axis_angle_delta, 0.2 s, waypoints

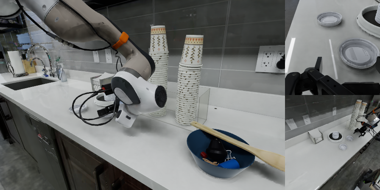R 534 -44 65, 8 92 -38, 99 -11 -4, 88. Camera 130 -571 358, 75 57 -34, 59 -80 -5

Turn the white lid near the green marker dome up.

position: 0.1 -0.3 0.1; rotation: 0.20 -0.88 0.43 2.1
